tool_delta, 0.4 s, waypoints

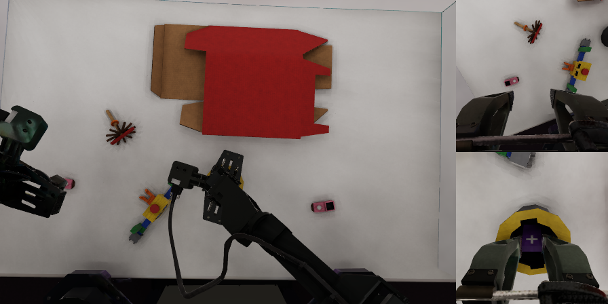R 1 790 -24, 0 100 0, 31 0 95, 23. L -308 593 -7, 3 100 7, 91 0 -42, 52. Camera 854, 1 100 7, 100 -1 0

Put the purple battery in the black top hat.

R498500504500499501477 L501500499500500500499
